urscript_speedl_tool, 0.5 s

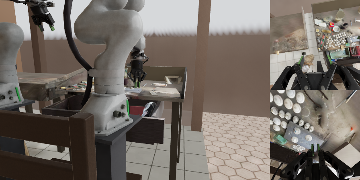R 13 220 1190, 0 100 -1, 94 0 34, 16. L -567 -135 1251, 17 87 46, 92 2 -39, 88. Camera 261, 0 21 98, 100 0 0

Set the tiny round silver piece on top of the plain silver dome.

speedl(in_tool([0.001, 0.000, -0.001, 0.00, 0.00, 0.00]), a=5) # right
rq_move(207) # right
speedl(in_tool([0.000, 0.000, 0.000, 0.00, 0.00, 0.00]), a=5) # left
rq_move(0) # left
